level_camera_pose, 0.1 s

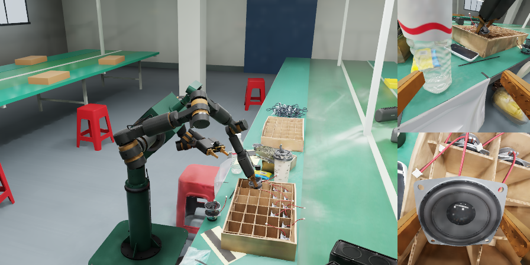R 269 800 1507, 45 88 -15, -7 -13 -99, 66. L 128 799 1819, 61 22 -76, -76 -10 -64, 72. Base. Camera 897, 0 34 94, 100 0 0
R567700627545588485493487401066 L532700705561522424424490436072 B500500500

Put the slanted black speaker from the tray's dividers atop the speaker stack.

R567699627545588485493487401060
